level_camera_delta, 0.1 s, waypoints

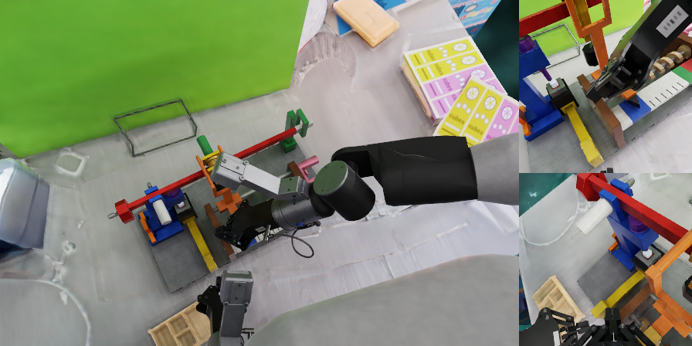R -67 816 179, -72 68 -10, 20 35 91, 0. L -72 888 103, -12 65 75, 98 20 -1, 0. Camera 928, 0 94 34, 100 0 0

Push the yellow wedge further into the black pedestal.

R500508499500500500500 L495506502500499500500
